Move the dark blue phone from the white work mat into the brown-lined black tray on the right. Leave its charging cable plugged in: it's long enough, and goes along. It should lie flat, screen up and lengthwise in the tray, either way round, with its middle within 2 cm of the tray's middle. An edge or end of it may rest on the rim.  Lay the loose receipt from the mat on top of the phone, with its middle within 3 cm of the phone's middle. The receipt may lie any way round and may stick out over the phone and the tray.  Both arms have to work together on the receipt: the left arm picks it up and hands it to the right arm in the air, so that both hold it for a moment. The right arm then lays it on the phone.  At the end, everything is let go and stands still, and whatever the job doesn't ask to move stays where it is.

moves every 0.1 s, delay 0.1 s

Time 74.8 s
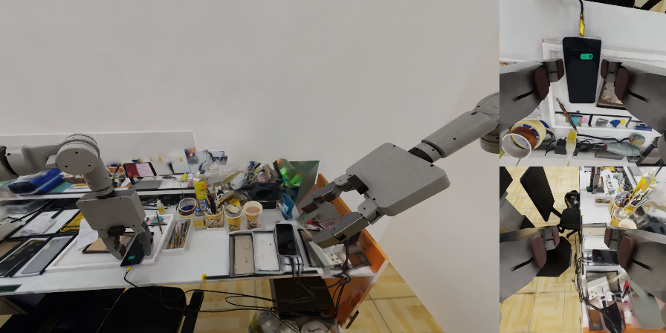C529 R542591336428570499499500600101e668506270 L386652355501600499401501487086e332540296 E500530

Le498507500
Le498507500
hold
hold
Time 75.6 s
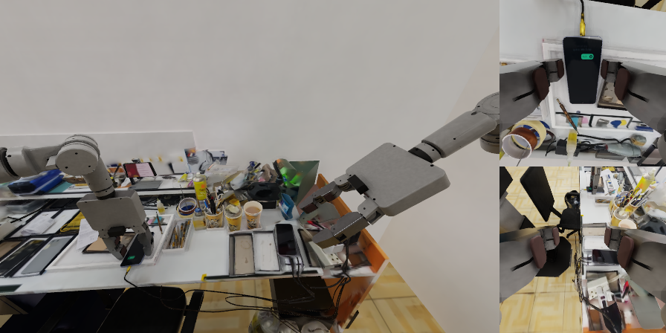C529 R542591336428570499499500600101e668506270 L387652355502600499401502487086e332541296 E500530

hold
hold
L500501500
L500502500
L499502500
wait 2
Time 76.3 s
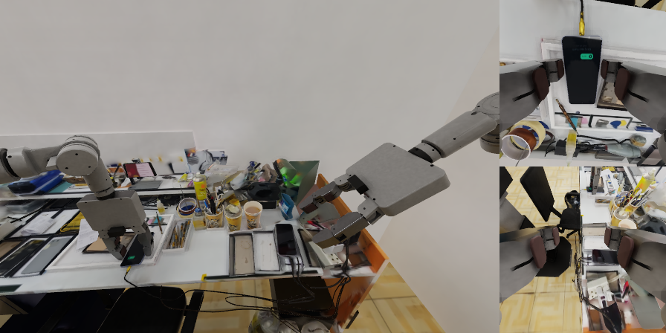C529 R542591336428570499499500600101e668506270 L386653355501600499401501487086e332542296 E500530

L500500499500500500467
L500500500500500500467
L500500500500500500489
L500500500500500500508
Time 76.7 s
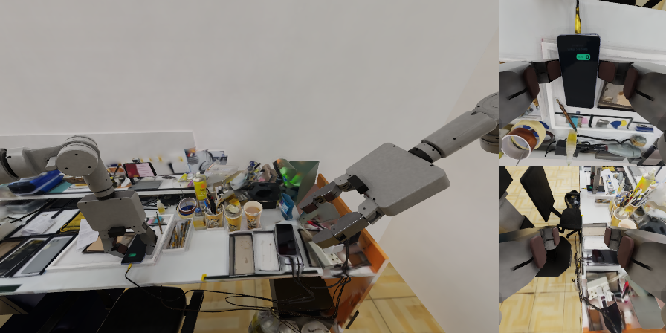C529 R542591336428570499499500600101e668506270 L386653355502600499401501487055e332542296 E500530

hold
hold
L500500500500500500506
hold
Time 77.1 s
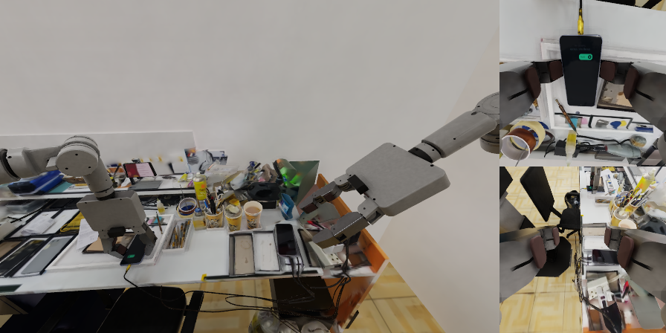C529 R542591336428570499499500600101e668506270 L386653355502600499401501487054e332542296 E500530

L500500500500500500506
L500500500500500500505
L500500500500500500505
L500500500500500500505
L500499500500500500505
L500499500500500500505
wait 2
L500500500500500500505
L500494500500500500505
L500488499
L501490500
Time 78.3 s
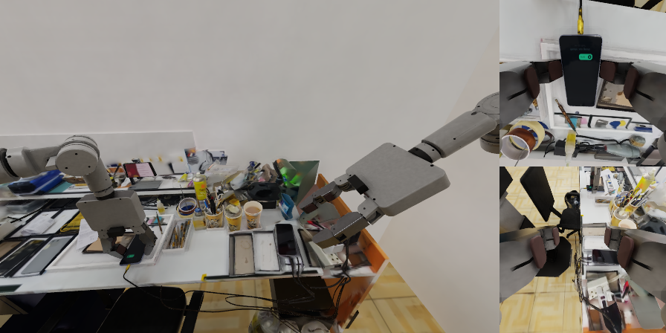C529 R542591336428570499499500600101e668506270 L386651354502600499401501486055e332541296 E500530

L501489500
L500487499
L500486500e499501499
L501486499e499502500
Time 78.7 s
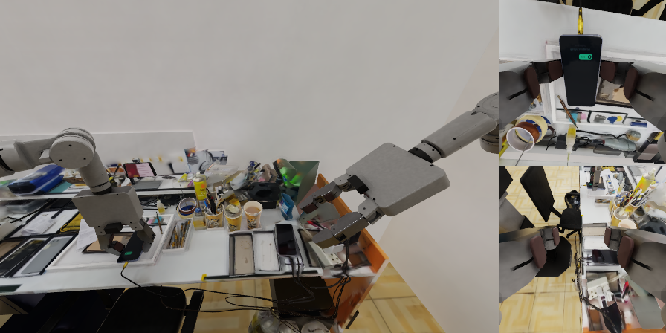C529 R542591336428570499499500600101e668506270 L386645354501600499401501486055e332539295 E500530

L501486499
L501489500
L501494501
hold
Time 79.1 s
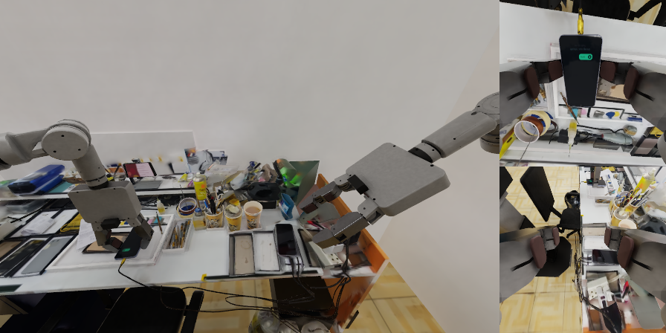C529 R542591336428570499499500600101e668506270 L386642354502600499401501486055e332539295 E500530

hold
hold
L504499502e502500502
L515496507501500501500e512498512
L533493512502501503500e525497524
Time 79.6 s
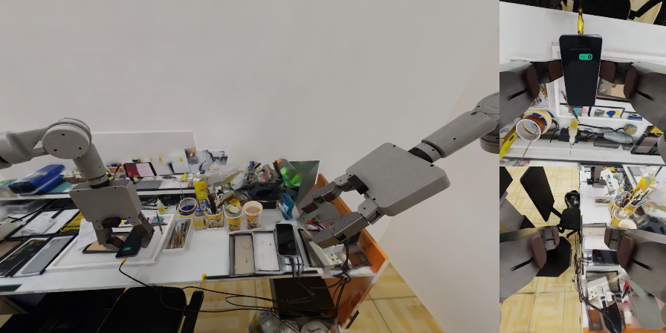C529 R542591336428570499499500600101e668506270 L389641355501600500401501486055e336539299 E500530

L551492513502502503500e538498534
L567492510502502502500e548501538
L581494504501503501500e558504540
L590497494500504500500e564509538
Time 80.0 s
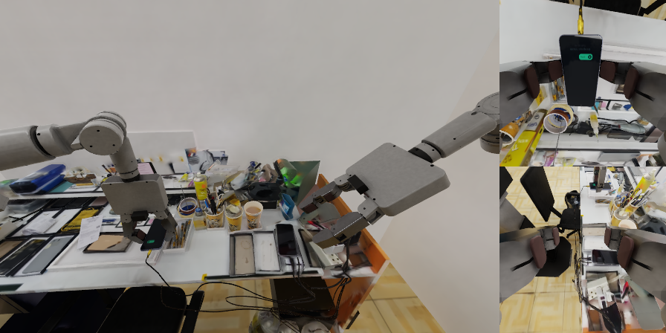C529 R542591336428570499499500600101e668506270 L416637360498600502401498488055e354539312 E500530

L590500484500503499500e564513532
L586502476498503498500e560515525
L576503472497503497500e554515518
L559502474498503497500e541513512
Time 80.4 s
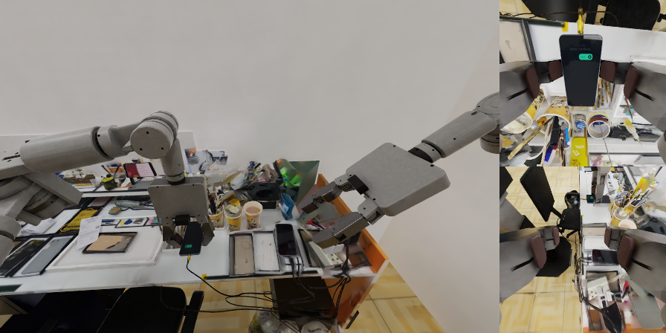C529 R542591335428570499499500600101e668506270 L452637351500600500400500492055e377544323 E500530

L534501483e525508506
L513500493e511503502
L502500499
hold
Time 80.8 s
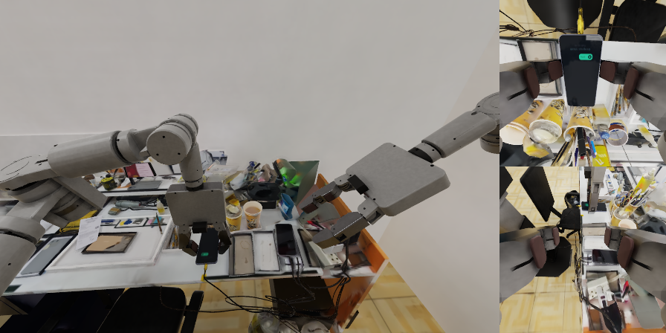C529 R542591336428570499499500600101e668506270 L460638347502600500400502493055e385547325 E500530

hold
hold
L509502501499500500500e510499501
L531506503e531497502
